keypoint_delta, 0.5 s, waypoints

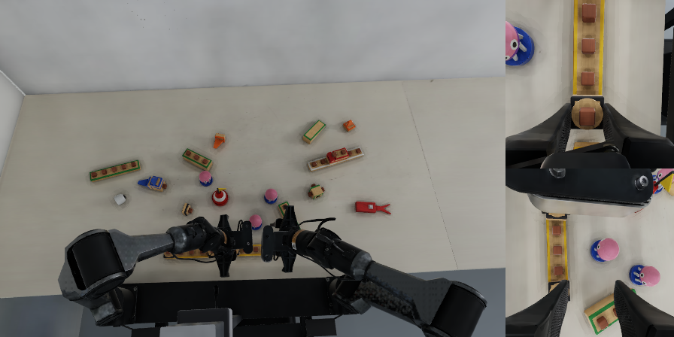R 66 896 191, -40 87 30, 4 -31 95, 46. L -52 974 166, 26 96 1, 4 0 -100, 31. Camera 1013, 1 92 40, 100 -1 0

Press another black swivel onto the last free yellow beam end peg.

R500500500500501496501498505 L495514498492501525495502464
